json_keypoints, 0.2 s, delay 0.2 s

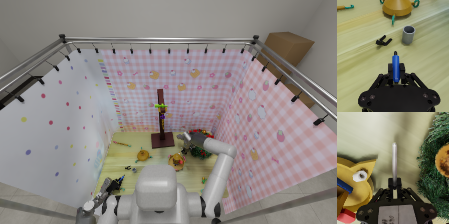R 451 -192 44, 1 -2 -100, 52 -85 2, 6. L 218 336 50, 79 -45 -41, -49 -87 0, 12. Camera -113 -31 1173, 69 0 -72, 0 -100 1
{"right": {"points": [449.2, -189.6, 164.1, 443.8, -180.6, 43.9, 457.2, -202.8, 44.4]}, "left": {"points": [123.3, 389.9, 99.1, 210.5, 322.1, 49.7, 226.3, 350.1, 49.5]}}

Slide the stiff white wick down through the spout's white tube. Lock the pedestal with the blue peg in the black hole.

{"right": {"points": [439.3, -183.7, 177.2, 448.0, -177.9, 57.3, 461.0, -193.0, 59.1]}, "left": {"points": [122.4, 389.7, 99.5, 212.2, 326.6, 50.0, 222.6, 345.0, 49.8]}}
